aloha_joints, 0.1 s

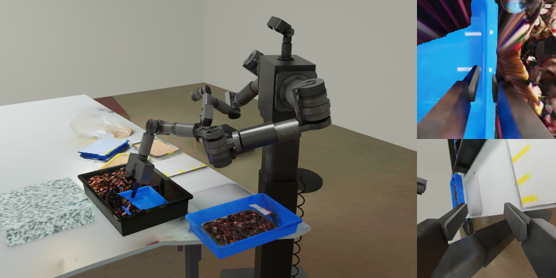R joints 125 -53 -113 -111 88 84 40, 332 -165 152, 11 77 -63, 14 -64 -76, 47. L joints 16 98 -1 -41 -57 76 -82, 674 169 43, 31 15 -94, 46 -89 1, 14. Camera 528 1773 863, -10 -93 -34, -99 11 0
[0.276, 1.707, -0.014, -0.723, -0.999, 1.333, -1.431, 0.17, 2.182, -0.925, -1.965, -1.932, 1.531, 1.459, 0.697, 0.59]

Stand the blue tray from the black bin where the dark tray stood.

[0.277, 1.705, -0.015, -0.730, -0.998, 1.333, -1.430, 0.00, 2.158, -0.854, -1.922, -1.924, 1.577, 1.464, 0.659, 0.59]
